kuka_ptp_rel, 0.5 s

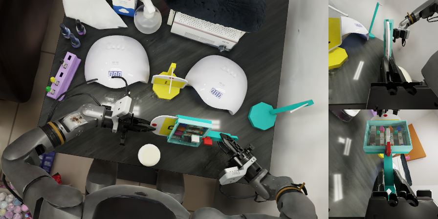R joints -42 -87 104 13 -27 -45 -62, 209 -209 98, 63 72 -28, 47 -7 88, 18. L joints -30 53 -57 -2 -66 1 -48, 205 -11 95, 0 -100 -10, -89 -5 46, 3. Camera 146 30 859, 15 -9 -99, 17 -98 11

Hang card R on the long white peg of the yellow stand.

R: PTP_REL {A1 0.20, A2 1.38, A3 0.16, A4 5.05, A5 -1.76, A6 -3.14, A7 -2.89}
R: GRIP(0.0)
L: PTP_REL {A1 0.75, A2 2.19, A3 0.68, A4 0.34, A5 -0.66, A6 -0.79, A7 -2.34}
L: GRIP(0.0)
